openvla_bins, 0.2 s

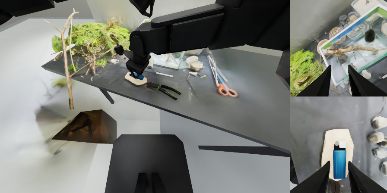R -40 -111 402, -18 41 89, 42 -79 45, 34. L 9 -356 338, 35 -17 92, 63 77 -10, 34. Base. Camera 326, 0 -51 -86

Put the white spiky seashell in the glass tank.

127 131 129 127 128 127 91 109 135 116 133 129 112 87 128 128 128
